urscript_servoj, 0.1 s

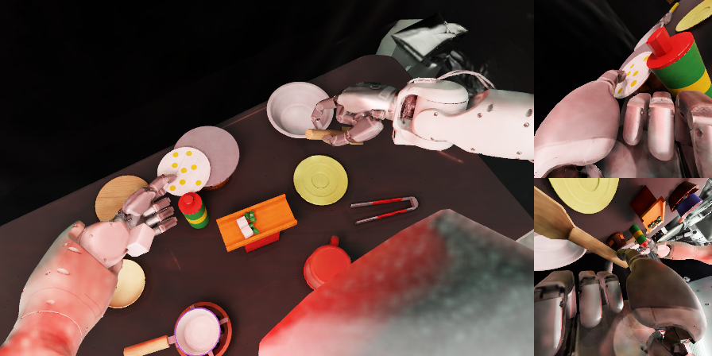R joints 80 -70 -5 97 -75 -6 1, 479 -214 155, 10 64 -77, -99 14 -1, 17, tips -42 -84 195, -38 -107 195, -23 -78 100, -3 -80 92, 15 -86 82. L joints 89 -26 -41 51 50 23 -19, 567 89 95, 20 -98 9, 9 -8 -99, 23, tips -42 85 193, -41 117 195, -19 78 98, 1 79 92, 19 85 82. Camera 203 79 817, 34 -20 -92, -51 -86 0
servoj([1.3910, -1.2174, -0.0808, 1.6903, -1.3032, -0.1037, 0.0236]) # right
rq_move(209) # right
set_thumb([-0.042, -0.084, 0.195]) # right
set_index([-0.038, -0.107, 0.195]) # right
set_middle([-0.023, -0.078, 0.100]) # right
set_ring([-0.003, -0.080, 0.092]) # right
set_little([0.015, -0.086, 0.082]) # right
servoj([1.5603, -0.4611, -0.7170, 0.8844, 0.8792, 0.3942, -0.3269]) # left
rq_move(193) # left
set_thumb([-0.042, 0.085, 0.193]) # left
set_index([-0.041, 0.117, 0.195]) # left
set_middle([-0.019, 0.078, 0.098]) # left
set_ring([0.001, 0.079, 0.092]) # left
set_little([0.019, 0.085, 0.082]) # left

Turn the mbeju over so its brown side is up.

servoj([1.3940, -1.3000, -0.1283, 1.7362, -1.4606, -0.0601, -0.0420]) # right
rq_move(255) # right
set_index([-0.038, -0.107, 0.194]) # right
servoj([1.5603, -0.4611, -0.7170, 0.8843, 0.8796, 0.3930, -0.3277]) # left
rq_move(195) # left
